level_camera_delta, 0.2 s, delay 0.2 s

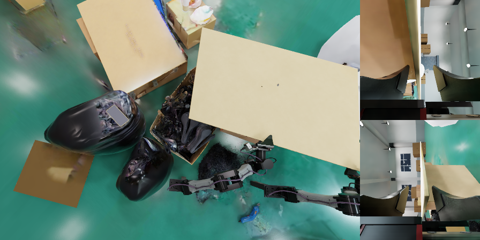R 1081 1086 -26, 31 1 95, -2 100 0, 69. L 548 1089 141, 14 1 99, 2 -100 0, 70. Camera 1719, -1 97 23, 100 1 0

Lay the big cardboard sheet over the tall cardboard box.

R511499475500505500501 L490501476500499501500
